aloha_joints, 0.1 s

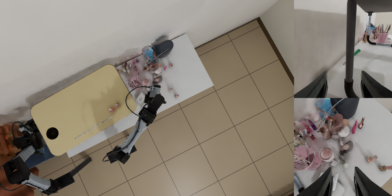R joints -61 100 95 -42 -18 -19, 273 -641 238, 58 -41 -70, -58 -82 0, 32. L joints 2 127 54 79 65 -6, 459 118 123, 47 -88 4, -88 -47 1, 49. Camera 161 -524 1466, 8 -5 -100, -44 -90 1
[0.042, 2.218, 0.942, 1.379, 1.127, -0.106, 0.50, -1.069, 1.753, 1.659, -0.739, -0.318, -0.334, 0.33]

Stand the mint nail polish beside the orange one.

[0.042, 2.218, 0.942, 1.379, 1.127, -0.106, 0.51, -1.062, 1.795, 1.570, -0.593, -0.269, -0.297, 0.34]
